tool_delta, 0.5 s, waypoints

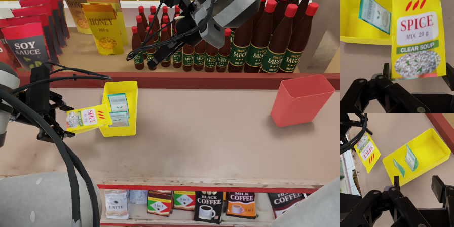R -47 468 560, -68 73 0, 38 36 86, 50. L -298 604 453, 49 82 29, 18 23 -96, 76. Camera 716, -1 78 63, 100 2 0

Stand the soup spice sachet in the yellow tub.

R563477536512486523499 L544440515524528490459
